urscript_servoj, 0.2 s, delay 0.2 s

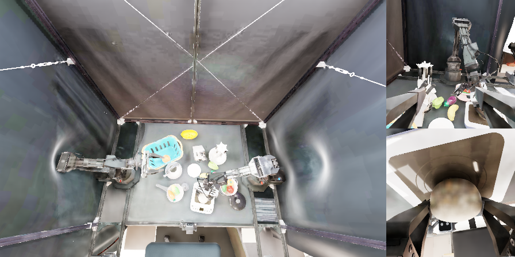R joints 10 11 25 30 45 101, -150 -81 52, -39 13 -91, -35 -94 2, 58. L joints 4 -55 70 1 -18 -5, 18 173 288, 3 -100 5, -100 -3 8, 64. Camera -206 19 1243, 43 -2 -90, 1 -100 3
servoj([0.1753, 0.1904, 0.4395, 0.5194, 0.7866, 1.7541]) # right
rq_move(25) # right
servoj([0.0631, -0.9619, 1.2304, 0.0247, -0.3061, -0.0861]) # left
rq_move(0) # left

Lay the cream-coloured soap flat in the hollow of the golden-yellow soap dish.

servoj([0.1590, 0.1475, 0.4142, 0.4924, 0.8437, 1.7768]) # right
rq_move(190) # right
